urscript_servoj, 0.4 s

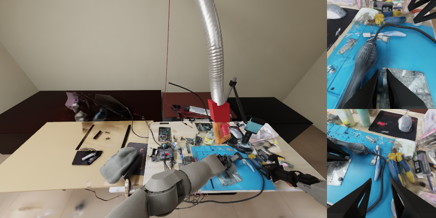R joints 23 -78 18 85 -66 -2 14, 460 -591 65, 67 21 -72, 31 -95 1, 46. L joints 43 -15 -84 -40 36 18 13, 504 -434 17, 19 -72 -67, -97 -26 0, 19. Torso joints -221. Base. Camera 152 63 812, 78 -2 -63, -2 -100 1
servoj([0.4043, -1.3653, 0.3108, 1.4921, -1.1476, -0.0434, 0.2410]) # right
rq_move(125) # right
servoj([0.7485, -0.2535, -1.4704, -0.6974, 0.6230, 0.3208, 0.2305]) # left
rq_move(201) # left
set_torso([-0.221])
set_base([0.000, 0.000, 0.0000])

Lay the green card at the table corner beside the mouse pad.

rq_move(122) # right
servoj([0.7487, -0.2546, -1.4705, -0.7071, 0.6227, 0.3311, 0.2313]) # left
rq_move(255) # left
set_base([0.000, 0.000, 0.0006])
